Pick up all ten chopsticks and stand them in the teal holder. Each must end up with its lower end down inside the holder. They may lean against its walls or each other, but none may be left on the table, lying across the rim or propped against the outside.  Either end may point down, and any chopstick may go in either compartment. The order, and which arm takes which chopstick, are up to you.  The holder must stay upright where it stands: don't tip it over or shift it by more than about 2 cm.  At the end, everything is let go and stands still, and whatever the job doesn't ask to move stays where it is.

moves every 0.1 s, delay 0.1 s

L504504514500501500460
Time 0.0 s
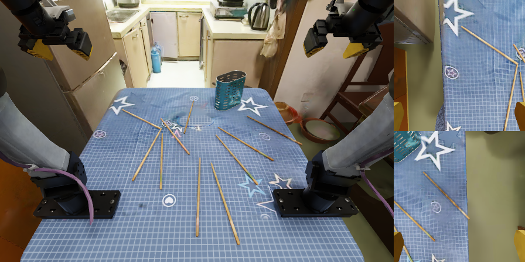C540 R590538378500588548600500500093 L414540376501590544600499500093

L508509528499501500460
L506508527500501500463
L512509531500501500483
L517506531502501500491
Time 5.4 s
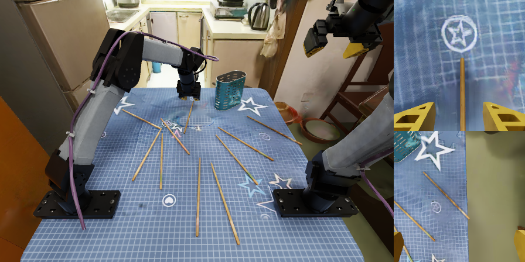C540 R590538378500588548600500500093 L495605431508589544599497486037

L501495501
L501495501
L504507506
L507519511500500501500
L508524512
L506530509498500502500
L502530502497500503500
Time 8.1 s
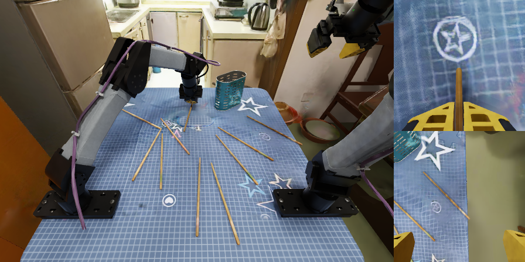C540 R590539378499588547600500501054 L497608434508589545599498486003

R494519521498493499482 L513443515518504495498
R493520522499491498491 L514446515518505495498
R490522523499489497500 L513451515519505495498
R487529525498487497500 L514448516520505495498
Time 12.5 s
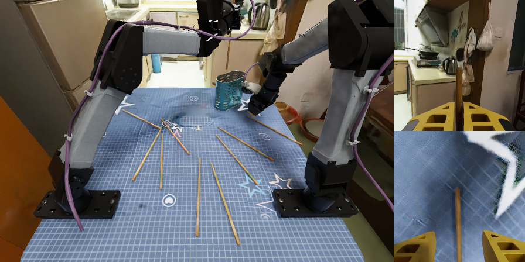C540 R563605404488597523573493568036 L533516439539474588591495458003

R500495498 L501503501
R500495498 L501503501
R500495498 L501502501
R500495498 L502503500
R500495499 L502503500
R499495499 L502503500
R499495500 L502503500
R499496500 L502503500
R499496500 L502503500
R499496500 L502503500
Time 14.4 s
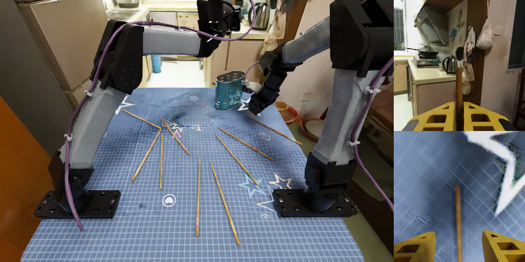C540 R563604404488596523573493568036 L534516439540474588591497458003

hold
hold
hold
hold
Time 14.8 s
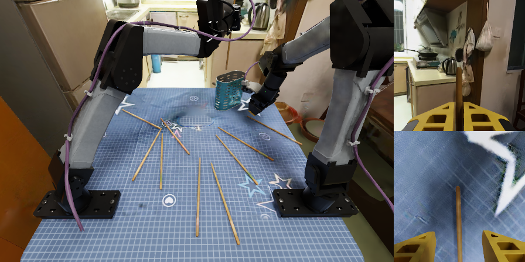C540 R563604404487596523573493568036 L534516439540473588591496458003

hold
L500502501
R498508505498500500500 L502517501500500499498
R497517510496500499500 L504531501501500498498
R497518509496500499500 L505529501
R498528503493500499500 L503533500
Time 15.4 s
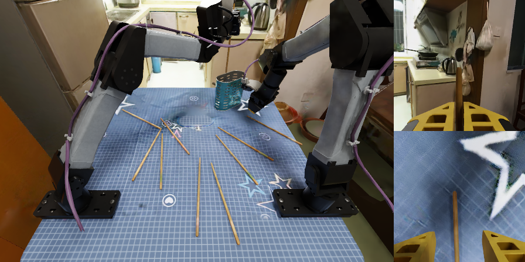C540 R562603408487596524573492568036 L534524440540474588591497458003

R499531497492500499500 L501530497502500497498
R498528497493500499500 L499521495502500496498
R498526497493500499500 L500525495502499496498
R498525497493500499500 L500529495502499496498
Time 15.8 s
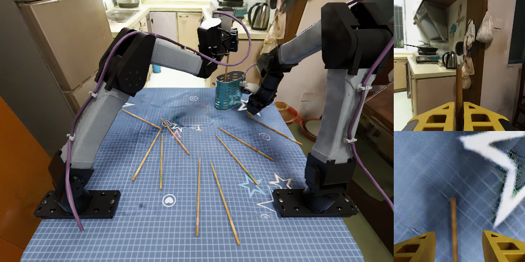C540 R562608407488597520573495569036 L534534439540474588591497458003

R498523497494500499500 L500526495502499496498
R498524496494500499500 L500531495501499497498
R499524494494500499500 L499532494501499497498
R499524494494500499500 L499525494501499496498
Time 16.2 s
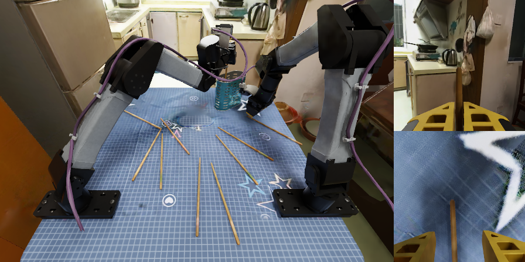C540 R562610407488597519573496569036 L534545439540474588591497458003

R499525494493500499500 L499526494501499496498
R499526493493500499500 L499527494501499496498
R500527492492500499500 L499524494501499496498
R501527490492500499500 L500521495501499497498
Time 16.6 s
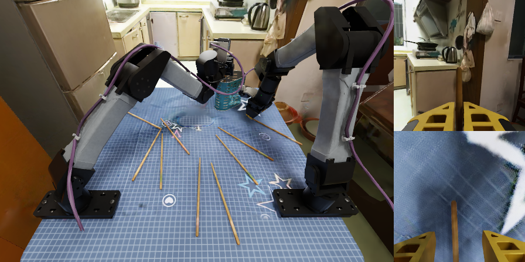C540 R562612407488598516573497569036 L533556438540473588590497457003

R501522491494500499464 L500511496500499497518
R502517492495500499464 L500501496501498497518
R502515493496500499486 L500497497501498497513
R502515493496500499500 L501497497500498497500
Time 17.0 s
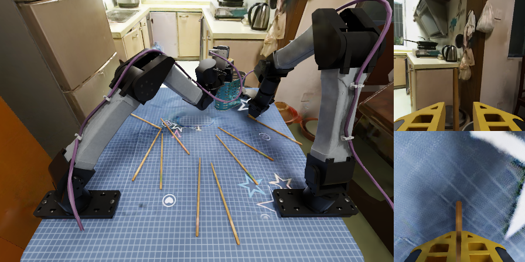C540 R562613406488598515573498569000 L533560437540472587590496457020

R501514493496500499500 L501486491500500501500
R501513493496500499500 L500474485501502503500
R501513493496500499500 L500471485502502503500
R502498494498502501500 L499461487502503505500
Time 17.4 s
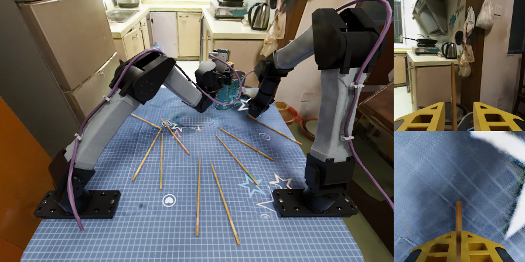C540 R562613406488598515573498569000 L532564435542476588590499457020

R502483495500503503500 L498460489501503508500
R501468495502504504500 L496470490498503513500
R502469497502504504500 L497478494498502511500
R503468506506506505500 L496486496497503514500
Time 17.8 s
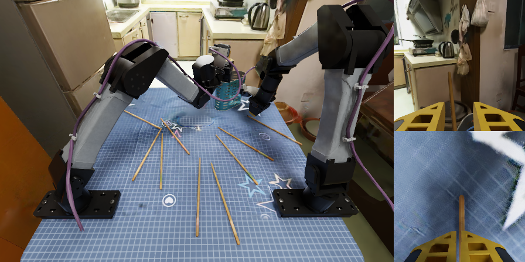C540 R562608406486598517573498569000 L532558432546478586589505454020

R503470513509507507500 L494492496496503517500
R503474514510508508500 L492493496495503518500
R503468520513509509500 L488487497496503518510
R502465525516509510500 L487484496497504518510
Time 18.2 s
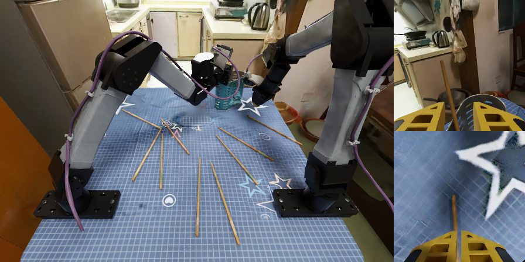C540 R562598408481595526575497566000 L532562430552490585585517450022

R501467527516508509500 L488486495498504517505
R501464530518508509500 L487489494498504517500
R501461533519508510500 L487492492497504518500
R502460533519508510500 L486492492497504517500
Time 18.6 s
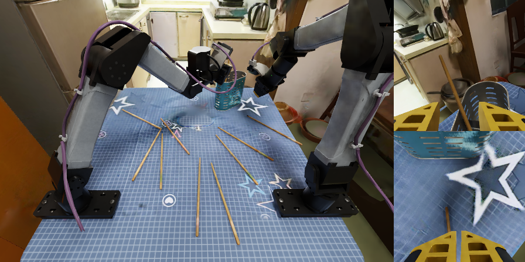C540 R562588413476589538579495561000 L530563429556502583579529446030

R502456535521508510500 L484491492497504517500
R501453536522507510500 L483490492498504516500
R501452536522507510500 L482492492497504516500
R502449536522507510500 L481493491497505517500
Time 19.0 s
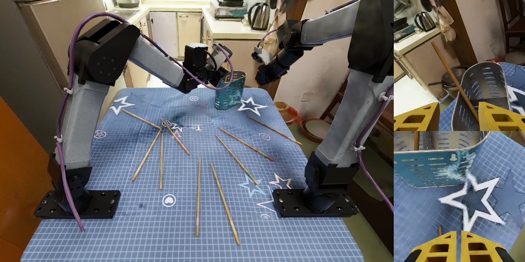C540 R562578419472580553583492556000 L527566427559514579570539441030

R502447535523507510500 L480494489497505517500
R502445534523506509500 L479495488497505517500
R501443533524506509500 L478495488497505516500
R501440533524506510500 L477496488497505516500
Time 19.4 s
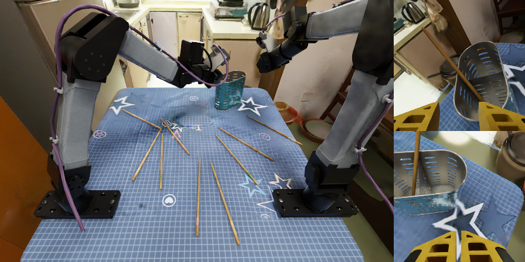C540 R562564427469567567586490550000 L522569424560528575558549435030

R502439532524506510500 L476497487497505517500
R502450527520505508500 L480494489498504512500
R500449525520504508500 L480494489498504512500
R497447523521504509500 L479495488498504513500
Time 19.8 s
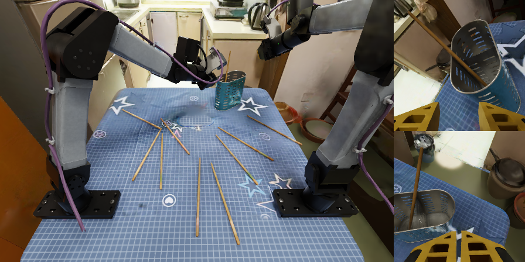C540 R561554433467556576588488546000 L518572421560537571549554431030

R495440524523504510500 L475496487497505515500
R495446521520503509500 L478492489498504511500
R495444524521505509500 L475494486497505513500
R493443528522506510500 L472499483496506516500
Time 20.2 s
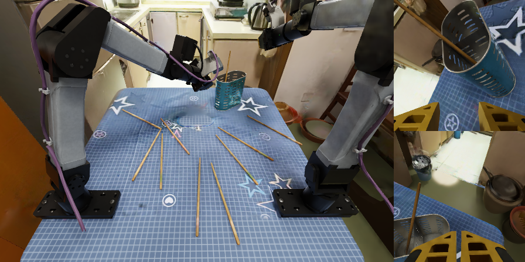C540 R561544437467544584590488542000 L514575419558546567538557427030

R493451527520506510500 L473499483496505515500
R491454529520506511500 L469501481495506517500
R491460532518507513500 L465504478495508519500
R489462532518507514500 L459508474493509522500
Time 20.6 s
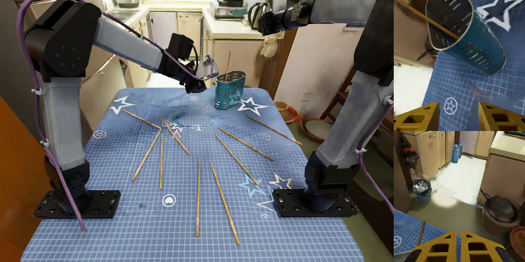C540 R557530441465527590591489539000 L508579415554557562525559423030

R489462529517507515500 L456510472493510524500
R489467525516506515500 L454511471492510525500
R490469523515506514500 L453513470491510525500
R495478520512506511500 L463507475493508519500
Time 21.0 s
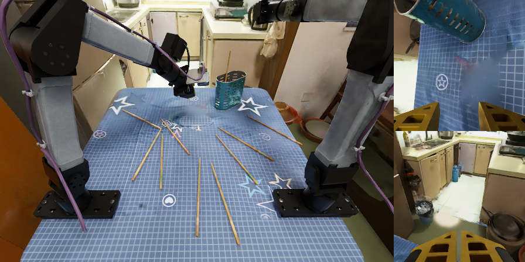C540 R552520446464512593593495537000 L497584410545571554505558419030

R495482519511505511500 L461507475493507520500
R495482517511505511500 L457507474493507522500
R496485516510505510500 L461503478494505518500
R494491516509505510500 L457504476493506520500
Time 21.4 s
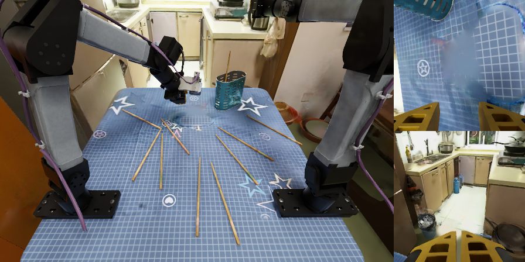C540 R549515448464503593593500536000 L489589405537582545488552416030

R493498516508505510500 L454506473491507522500
R493507516506505510500 L449509468489509524500
R494516515504504509500 L446510466488510526500
R498518514502504507500 L457504471490507520500
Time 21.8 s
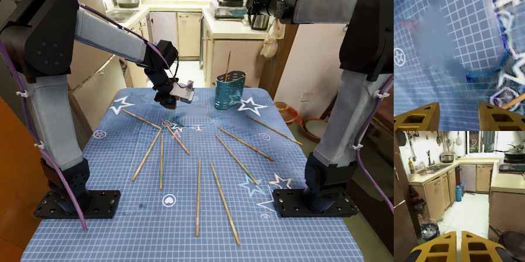C540 R546511449465496593593504535000 L478595399524591535470541414030

R501522514501505506500 L457506470489508520500
R501522514501505505500 L455509468487509521500
R501521513501504504500 L459506472489507518500
R503518510499503503500 L457512468486507520500
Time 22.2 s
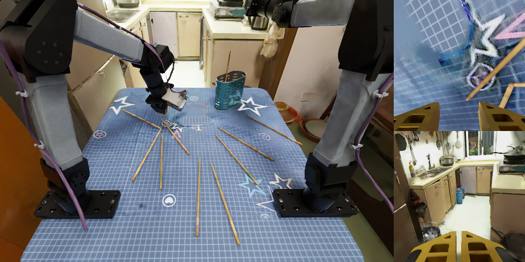C540 R546513449466495594594506535000 L471598396515595528459532415030

R505516507497503501500 L457517466483508521500
R504515507497503501500 L463514469485506519500
R503515507497503501500 L462519468483506519500
R503512506499502502500 L464520468483506518500
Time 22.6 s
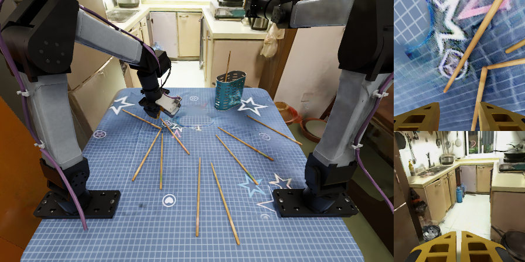C540 R545514449466497594594506535000 L464602391505598519448519416030

R503510506499503502500 L466517470484504516500
R502510506500502502500 L472514479489503512500
R502510506 L479510488494502509500
R503509506500503502500 L483508492496501508500
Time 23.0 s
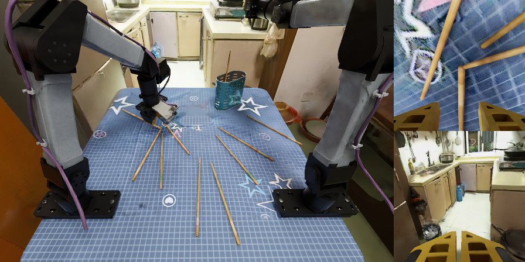C540 R545515449466497594594506535000 L460606388499599513444510418030

R502509506500502502500 L487502495498500506500
R502509506 L490497496499500505500
R503510506500502502500 L491494496499499504500
R502509506500502502500 L492492495499499503500
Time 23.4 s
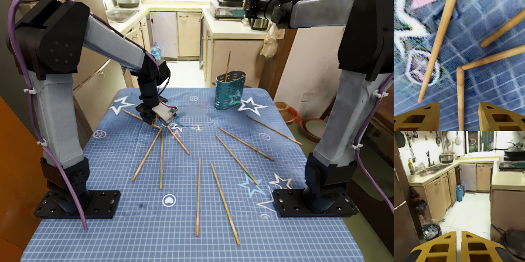C540 R545515449466497594594506535000 L460607389499599514443511418030

R502510506500503502500 L493490496500499503500
R502510506500503502500 L494488496500499502500
R503509506500502502500 L494487496
R504510507500503502500 L493488495500499503500
R503509506500503502500 L493488495500499503500
R502509506 L493488495500499503500
R502509506 L493488495500499503500
R503510506500503502500 L493488494499499503500
